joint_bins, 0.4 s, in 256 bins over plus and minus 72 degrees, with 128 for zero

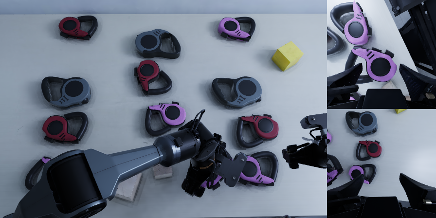R joints -28 66 -32 17 47 -49, 203 -365 129, 33 7 -94, 13 -99 -2, 98. L joints -64 123 -90 -16 53 65, 162 -123 68, -10 -21 -97, -87 49 -2, 99. Camera 1 5 851, 40 -2 -92, 0 -100 2

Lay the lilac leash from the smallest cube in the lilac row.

128 128 128 128 128 128 254 132 120 123 130 141 126 255
